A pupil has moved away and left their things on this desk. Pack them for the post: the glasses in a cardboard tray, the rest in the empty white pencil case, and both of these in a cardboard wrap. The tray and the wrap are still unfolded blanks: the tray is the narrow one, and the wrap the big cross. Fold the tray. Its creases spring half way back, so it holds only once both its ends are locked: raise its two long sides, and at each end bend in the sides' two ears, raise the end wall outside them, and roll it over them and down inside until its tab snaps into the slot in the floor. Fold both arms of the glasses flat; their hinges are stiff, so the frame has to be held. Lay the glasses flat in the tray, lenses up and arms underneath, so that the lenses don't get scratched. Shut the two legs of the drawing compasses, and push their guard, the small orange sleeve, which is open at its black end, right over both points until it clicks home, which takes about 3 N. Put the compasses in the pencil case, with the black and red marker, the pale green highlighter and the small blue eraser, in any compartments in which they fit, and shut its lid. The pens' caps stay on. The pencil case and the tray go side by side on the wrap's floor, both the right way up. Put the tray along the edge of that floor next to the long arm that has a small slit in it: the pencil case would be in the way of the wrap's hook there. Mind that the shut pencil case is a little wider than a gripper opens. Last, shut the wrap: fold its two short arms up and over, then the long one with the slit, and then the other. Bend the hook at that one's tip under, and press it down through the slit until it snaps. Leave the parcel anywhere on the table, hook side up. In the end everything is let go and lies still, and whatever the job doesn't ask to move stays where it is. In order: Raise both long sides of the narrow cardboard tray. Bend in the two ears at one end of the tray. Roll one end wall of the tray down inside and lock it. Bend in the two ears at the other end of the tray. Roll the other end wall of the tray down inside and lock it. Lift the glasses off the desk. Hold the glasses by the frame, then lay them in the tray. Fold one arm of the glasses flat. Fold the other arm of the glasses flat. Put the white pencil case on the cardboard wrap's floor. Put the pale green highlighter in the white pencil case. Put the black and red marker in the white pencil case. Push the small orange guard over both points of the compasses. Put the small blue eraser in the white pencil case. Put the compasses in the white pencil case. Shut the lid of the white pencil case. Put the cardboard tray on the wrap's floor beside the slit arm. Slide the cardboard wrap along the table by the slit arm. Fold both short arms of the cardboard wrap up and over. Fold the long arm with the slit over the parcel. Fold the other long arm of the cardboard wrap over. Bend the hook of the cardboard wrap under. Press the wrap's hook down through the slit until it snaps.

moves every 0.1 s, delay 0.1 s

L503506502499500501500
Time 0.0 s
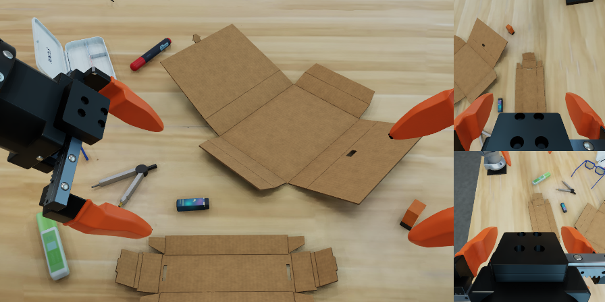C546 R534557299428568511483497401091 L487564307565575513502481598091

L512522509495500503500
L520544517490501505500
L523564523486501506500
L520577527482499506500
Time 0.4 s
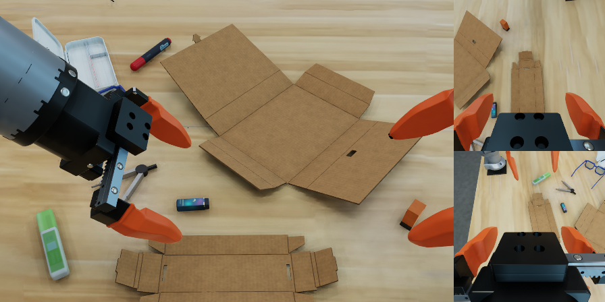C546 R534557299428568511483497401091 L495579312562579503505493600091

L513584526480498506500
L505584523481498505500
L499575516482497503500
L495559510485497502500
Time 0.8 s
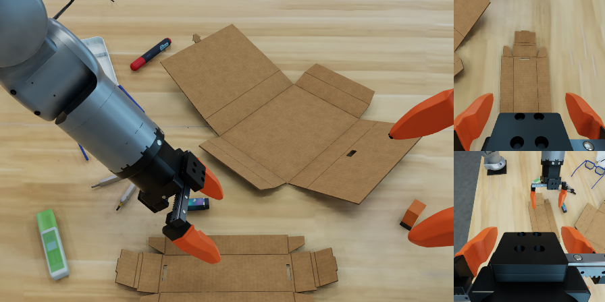C546 R534557299428568511483497401091 L500607321558580485503516599091

L495537506491498501500
L497516503496499501500
L498504500
hold
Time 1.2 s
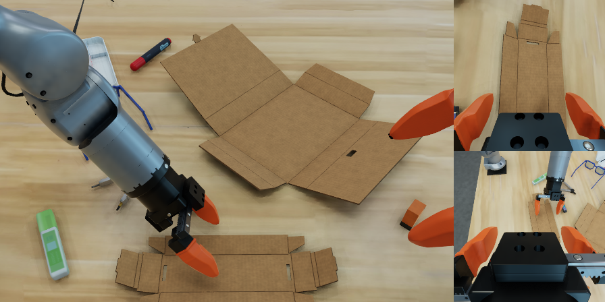C546 R534557299428568511483497401091 L498620323557579477500527596091

hold
hold
R498502502
R492509507501499499500
R485520513503499497500
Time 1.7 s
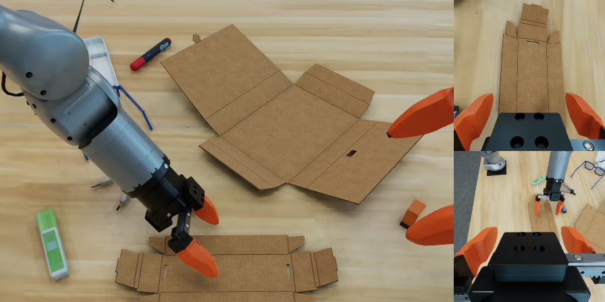C546 R532557300428568511483499401091 L498620323557579477500527596091

R478531517504498496500
R473540518504497495500
R471548519504497494500
R470554517505497493500
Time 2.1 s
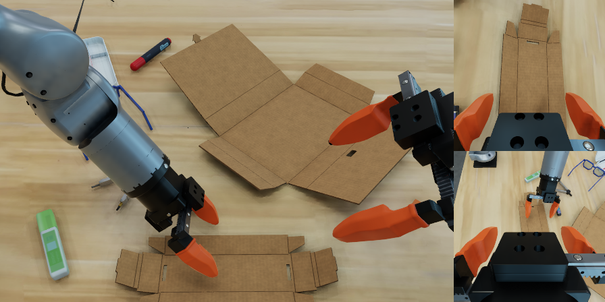C546 R523569308431571514486506401091 L498620323557579477500527596091

R471559514506496493500
R473562509506496493500
R477563505505496493500
R481561501505496493500
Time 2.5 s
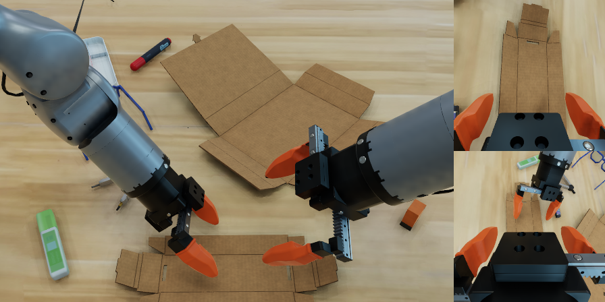C546 R510595315437575519492518402091 L498620323557579477501528596091

R486556499506497494500
R490549496505496495500
R494541495504497495500
R497531496503498496500
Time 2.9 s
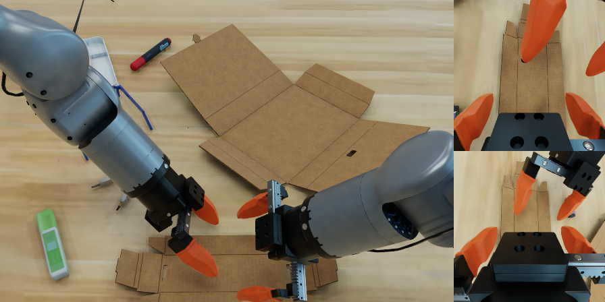C546 R505614315441577523497526404091 L498620323557579477501528596091

R499519496501498498500
R500508498
R500502499
hold
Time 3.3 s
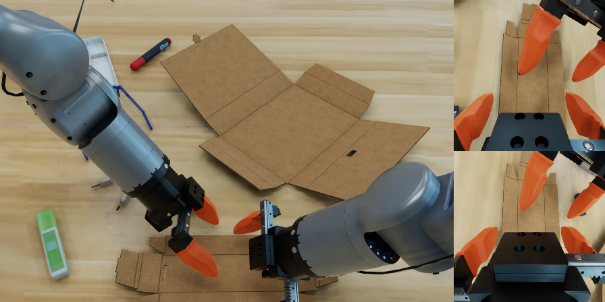C546 R505619314442578523499527404091 L498620323557579477501528596091

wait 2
R500507500 L500506500
R500513500 L501512499
R502516500 L500516498
R501514500 L499514498
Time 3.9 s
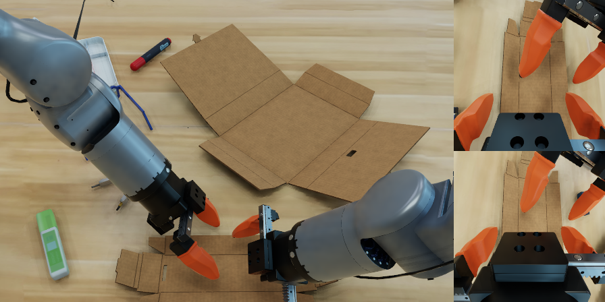C546 R504623314442578523499527404091 L499623323558579478501527596091

R501508504 L499508494
R501503507 L500503490
R500495509 L500495489
R500490508 L500489491
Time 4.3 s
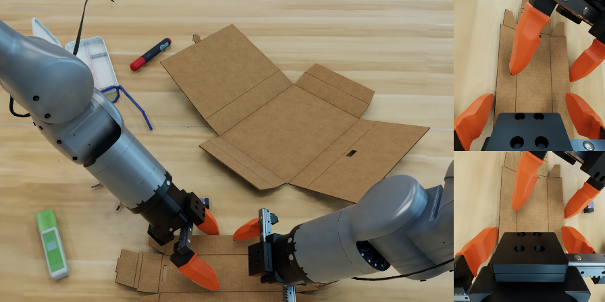C546 R505625316443579522500527404091 L498625321557579477500528596091

R499488509 L500489492
R499488512 L501491490
R499492513497501501500 L501496488504501500500
R499497511493501501500 L500500488508501500500
